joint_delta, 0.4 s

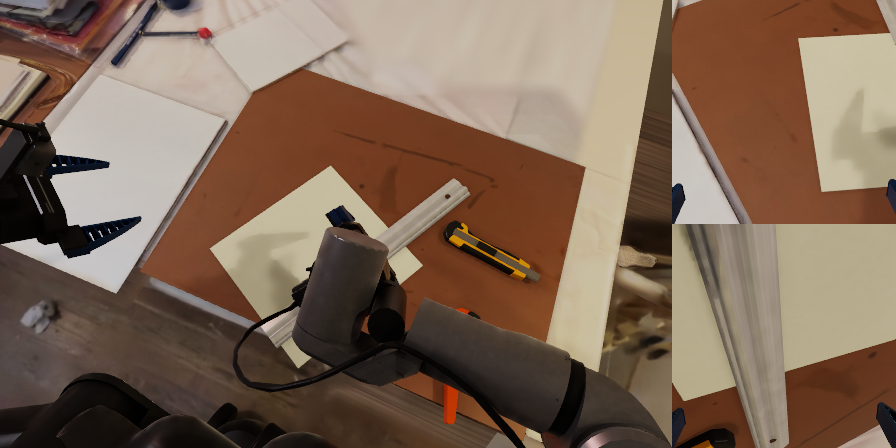R joints -120 -31 81 -100 101 -80 36, 409 90 92, 52 9 -85, 33 90 29, 101. L joints 45 58 90 -121 -55 -81 -67, 240 413 214, 76 -32 -57, -38 -93 2, 101. Camera 165 18 744, 35 20 -92, 54 -84 2

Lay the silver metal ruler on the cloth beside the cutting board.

R485500516499505500494500
